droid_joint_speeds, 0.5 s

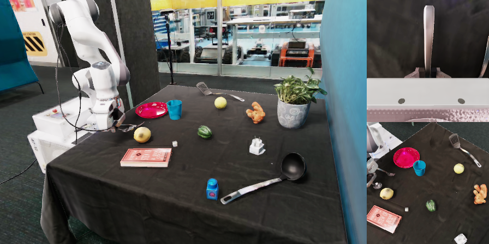R joints -14 -12 -26 -153 -8 143 -6, 318 -253 57, -1 -1 -100, -34 94 -1, 10. Camera 1011 -907 527, -42 78 -46, 90 44 -7

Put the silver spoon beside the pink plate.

[0.22, -0.34, 0.49, -0.33, 0.13, -0.02, 0.81, 1.00]
